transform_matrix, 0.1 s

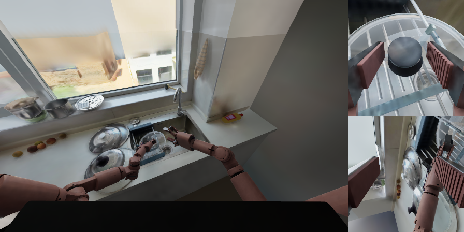R 511 50 212, 60 71 -36, -23 -27 -93, 64. L 637 196 -16, 83 -4 -56, 10 -97 22, 51. Base. Camera 55 2 752, 75 1 -66, 0 -100 0
right matrix: 0.763 -0.228 0.605 0.511 -0.646 -0.274 0.712 0.050 0.003 -0.934 -0.357 0.212; gripper: 0.064
left matrix: 0.556 0.100 0.825 0.637 0.237 -0.971 -0.042 0.196 0.797 0.219 -0.563 -0.016; gripper: 0.051
base: 0.000 0.000 0.000

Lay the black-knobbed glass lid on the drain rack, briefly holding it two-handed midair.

right gripper: 0.065
left matrix: 0.554 0.093 0.827 0.635 0.226 -0.973 -0.042 0.197 0.801 0.210 -0.560 -0.008; gripper: 0.061
